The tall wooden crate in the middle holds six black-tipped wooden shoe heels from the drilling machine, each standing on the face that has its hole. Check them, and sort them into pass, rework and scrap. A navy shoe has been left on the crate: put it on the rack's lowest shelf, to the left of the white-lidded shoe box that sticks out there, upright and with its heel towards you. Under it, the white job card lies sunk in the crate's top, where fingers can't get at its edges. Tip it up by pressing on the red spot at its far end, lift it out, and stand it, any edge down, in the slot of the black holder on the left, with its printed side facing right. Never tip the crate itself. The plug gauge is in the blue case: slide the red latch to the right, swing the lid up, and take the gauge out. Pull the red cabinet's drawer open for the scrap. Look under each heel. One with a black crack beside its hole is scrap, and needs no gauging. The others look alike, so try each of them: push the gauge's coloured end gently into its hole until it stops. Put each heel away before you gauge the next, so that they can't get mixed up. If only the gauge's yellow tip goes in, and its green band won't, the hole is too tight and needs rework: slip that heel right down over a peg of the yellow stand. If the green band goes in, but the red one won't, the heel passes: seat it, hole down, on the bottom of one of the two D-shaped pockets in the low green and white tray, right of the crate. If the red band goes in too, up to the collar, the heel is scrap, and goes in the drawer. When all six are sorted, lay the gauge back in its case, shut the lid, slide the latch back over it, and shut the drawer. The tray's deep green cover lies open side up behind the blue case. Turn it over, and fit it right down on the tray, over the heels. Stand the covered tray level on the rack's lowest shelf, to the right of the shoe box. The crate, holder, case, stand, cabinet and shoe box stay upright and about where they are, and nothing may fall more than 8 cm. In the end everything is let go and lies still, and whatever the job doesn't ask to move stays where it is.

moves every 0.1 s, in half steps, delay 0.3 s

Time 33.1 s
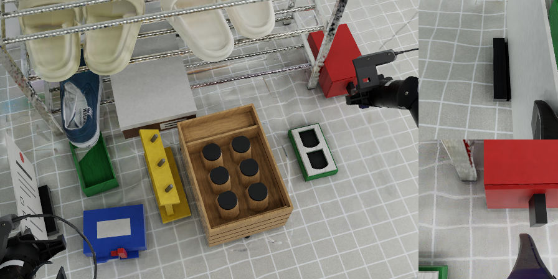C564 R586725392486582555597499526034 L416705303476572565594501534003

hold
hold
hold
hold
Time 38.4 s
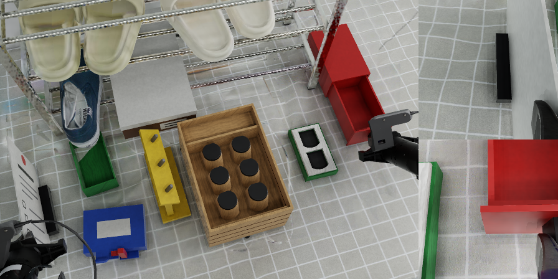C564 R593736367484577562597500525012 L414711304477571567594499534003

R492448470494498499521 L496498499500500498514
R483436466496496499520 L494494501
R477434463496494501510 L494494501
R467436464496494501500 L496484491
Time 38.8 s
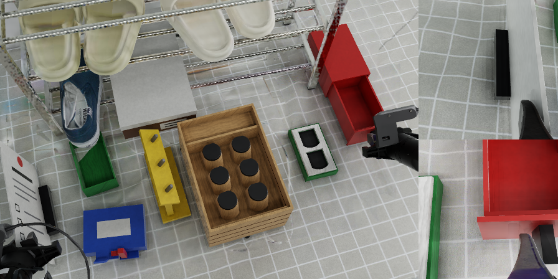C564 R593728366485575564597499524043 L413712303481571568594493534022

R460440465494496501500 L500474482502500498500
R458440467494498501500 L505466475
R469460473494498499500 L504466480
R462466476492498498500 L512460474501502504500
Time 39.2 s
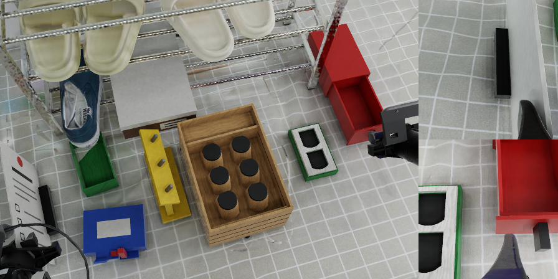C564 R589715361484575564597500525053 L413712302482572567594492534022

R450466475492498498500 L516454462
R440458475492498498500 L522448454497502505500
R455472480495498497500 L516458462
R448484485493500496500 L535486481491506502500
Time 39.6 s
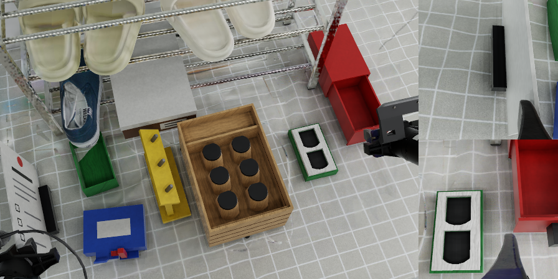C564 R583706357483576563597500525053 L415707298483572568594491533022

R435494486491498496500 L554512495485512503500
R421494487491498496500 L571526503481516502500
R442500492493500496500 L551520500487510503500
R442510496491500496500 L549524502487508503500
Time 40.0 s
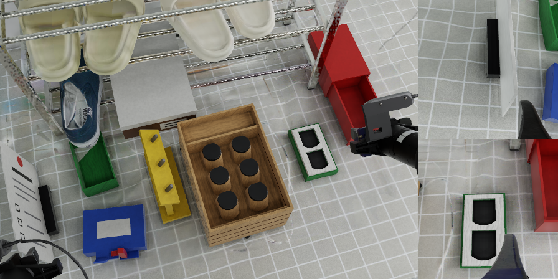C564 R573700354483577562597501526053 L421704294486575565595493529022

R433522498489500496500 L554526505487510505500
R418526499489500496500 L565530510483512505500
R437524499491500494500 L545526507487508505500
R438524501491500494500 L543530509489506504500
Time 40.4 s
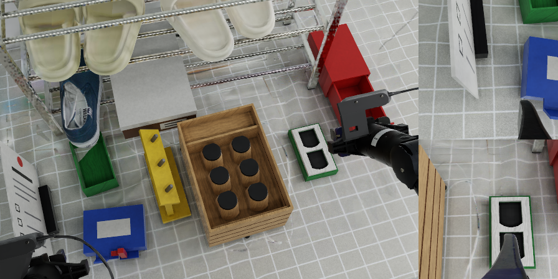C564 R562698353482578560596501527053 L432709294491581558598495521022

R432524502491498492500 L551538511487508503500
R418524501489498494500 L563546513485510503500
R436524501491500494500 L545534511491506504500
R437524499491500492500 L538538516
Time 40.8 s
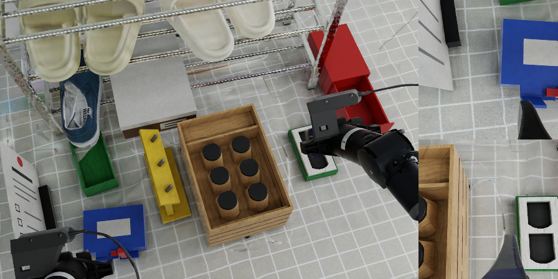C564 R552698352483580558596502527053 L440713295493585552599498515022

R431524500491500492500 L539550518502502502500
R418524499491498492500 L546560522
R439524499491498492500 L535544520
R439526499491500492500 L519522514
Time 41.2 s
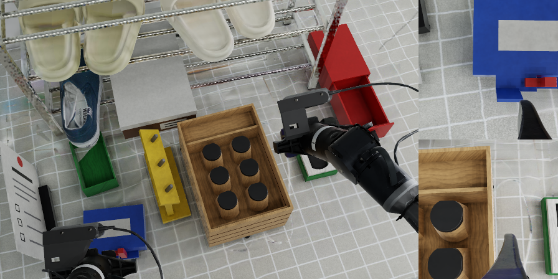C564 R539699352483582555596502527053 L449722296494589545599501512022

R431526500491500492500 L506504509
R418526499491500492500 L503498507
R437524499493498492500 L501500504
R439524499494498491500 L501500504
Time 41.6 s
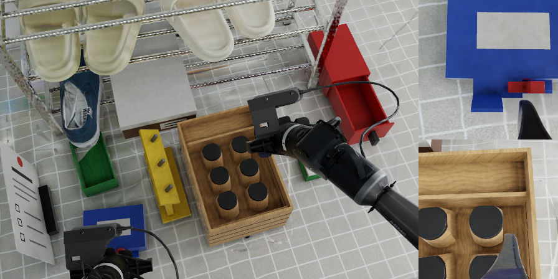C564 R527700352483584552596502527053 L453727298494589546599501512022

R433524500494500491500 L501498504
R427526499494500491500 L501498504
R437526497494498491500
R454536496494498491500
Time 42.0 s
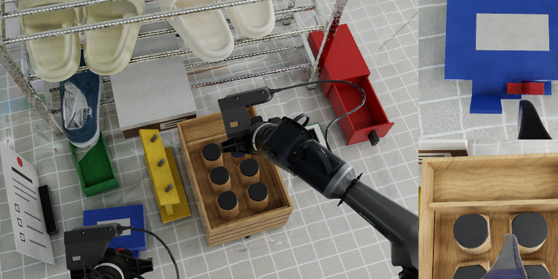C564 R516701352483585549596503528053 L453727298494588546599501512022

R467542499496500491500
R474546499495500493500
R478542499495500493500
R482536500497500493500
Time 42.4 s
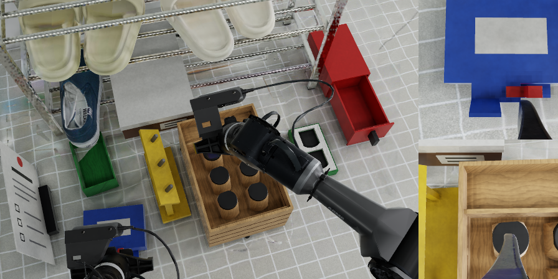C564 R505703351484587547596502529053 L454727299494588547599501511022

R484532501499500494500
R484534499499498494500
R484532501499498494500
R483532503499498494500
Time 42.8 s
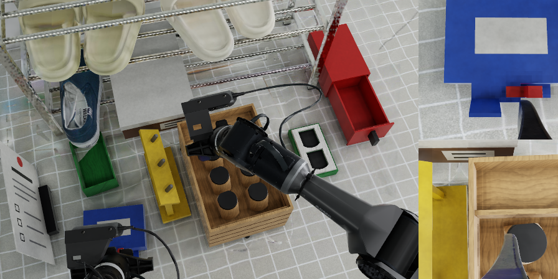C564 R502706351485588546596502528053 L454727299494588547599501511022

R485528503
R491524502499498494500
R494520501
R496518501
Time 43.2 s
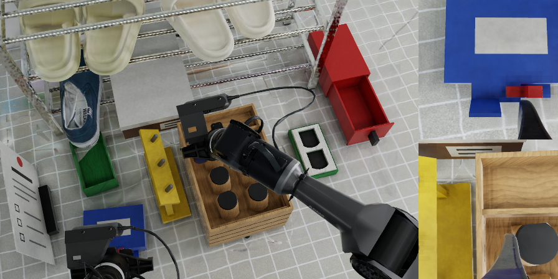C564 R500709351485588545596502528053 L454727299494588547599501511022

R498520500499498494500
R498522500499498494500
R500518500
R500514500
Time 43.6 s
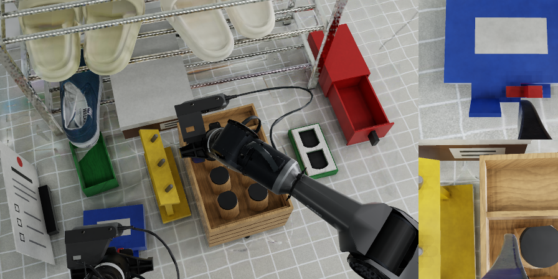C564 R500709351485588545596502528053 L454727299494588547599501511022

R502508500
R502504498
hold
hold
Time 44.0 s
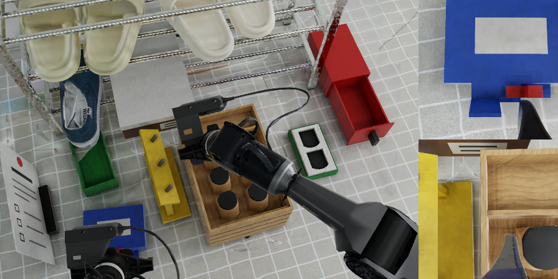C564 R499711351486588545596500529053 L454727299494588547599501511022

hold
hold
hold
L496516507
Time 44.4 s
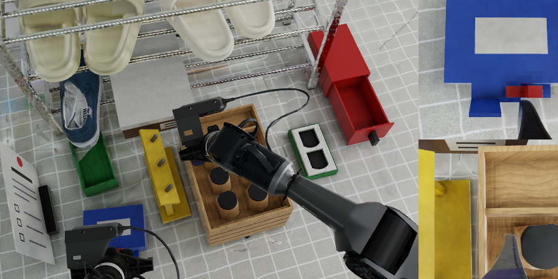C564 R500711351487589544596499529053 L454727299494588547599501511022

L495530513498498500500
L494542519
L492548521
L493532515
L494514509
L503502505
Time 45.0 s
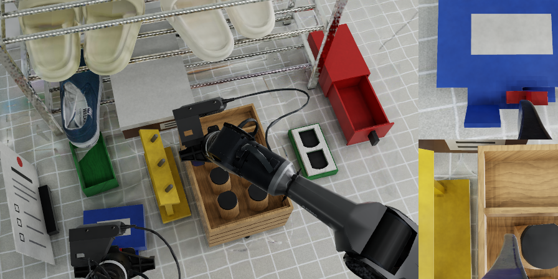C564 R500711351487589544596499529053 L454734301494589546599501511022

L511500504
L522498505
L529498506500500498500
L531496507
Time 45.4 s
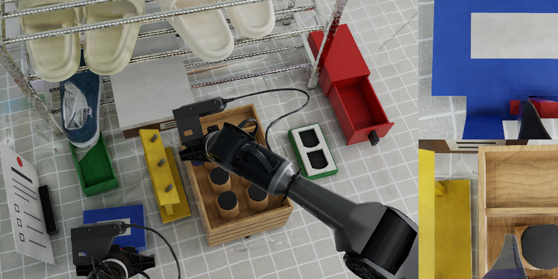C564 R500711351487589544596499529053 L454736301494589546599501512022

L531494509
L521494506
L509494506
L496492497
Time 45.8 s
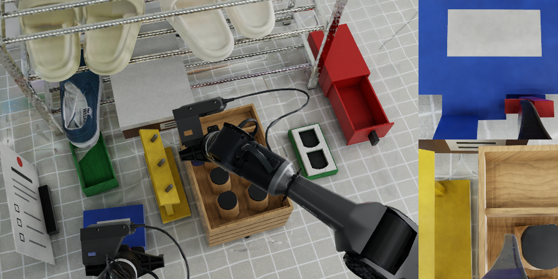C564 R500711351487589544596499529053 L458736302495589546599500511022

L488490491
L489482467
L488478442
L467490444
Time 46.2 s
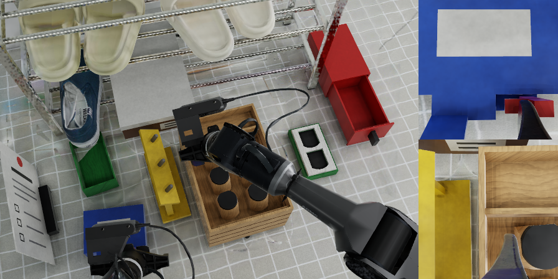C564 R500711351487589545596500529053 L460736302494588546599501511022

L452504455
L458508475
L464510486508504500478
L471508494516508499478
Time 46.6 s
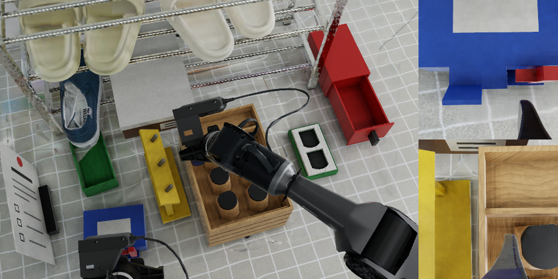C564 R500711351487589545596500529053 L456734294494588546599501511022

L474508497518510500492
L482504498516508499500
L485500501516506499500
L487500501516506499500
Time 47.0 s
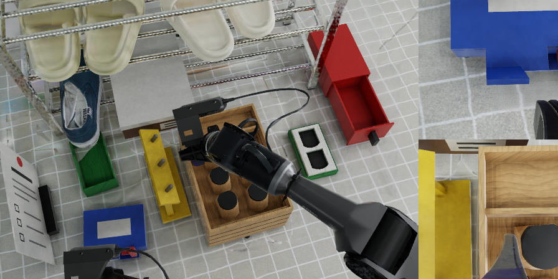C564 R500711351487589545596500529053 L450737291495587550600502507000

L485500503518506502500
L485500503518506502500
L485500503520504502500
L487498503518504502500
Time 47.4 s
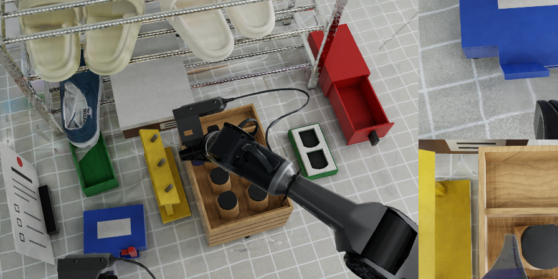C564 R500711351487589545596500529053 L448739291497584555600502503000

L493496505512502501500
L495492505508500500500
L497490505506498499500
L497492504
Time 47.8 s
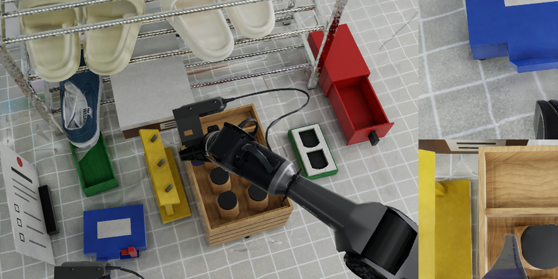C564 R500711351487589545596500529053 L446740290498579561600503500000

L497492504
L497494504
L498496502
hold
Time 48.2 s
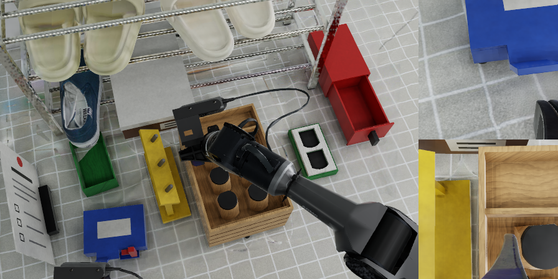C564 R500711351487589545596500529053 L446740291498578563600503500000

hold
hold
hold
L499510504
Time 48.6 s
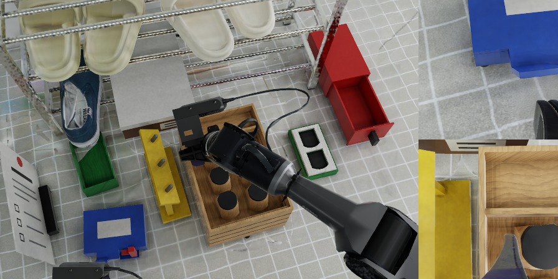C564 R500711351487589545596500529053 L446739291498577563600503500000

L498518510
L497532522
L498542530498502500500
L498530536500500500500
L496514540
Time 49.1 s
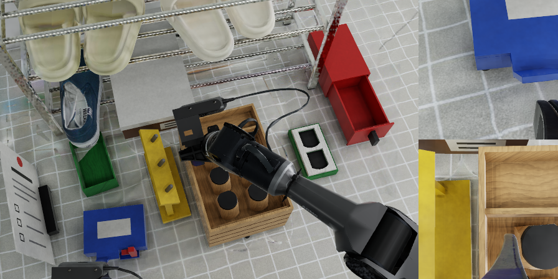C564 R500711351487589545596500529053 L446741293498576564600502501000

L496492530
L499478524
L499468512
L499462504
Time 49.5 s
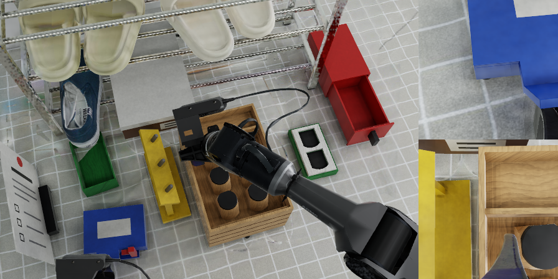C564 R500711351487589545596500529053 L445745297498577564600501502000

L501452506
L500446510
L501440516500502502500
L502438521
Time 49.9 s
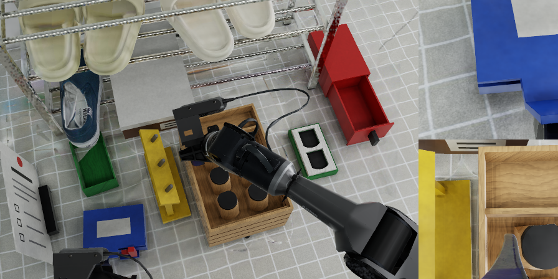C564 R500711351487589545596500529053 L445741298497577564600501503000

L500436529
L499436533500500500500
L500438541
L497442544
